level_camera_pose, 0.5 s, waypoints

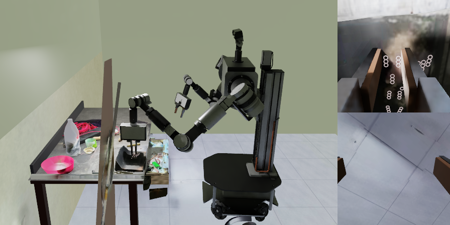R 81 950 2569, -28 96 1, -58 -18 79, 74. L -197 845 1670, -2 100 0, 100 2 -5, 16. Base. Camera 873, 0 34 94, 100 0 0
R520737892472596501442482579074 L451711668498600500600502495016 B500500500

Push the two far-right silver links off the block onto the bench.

L451711668498600500600502495000
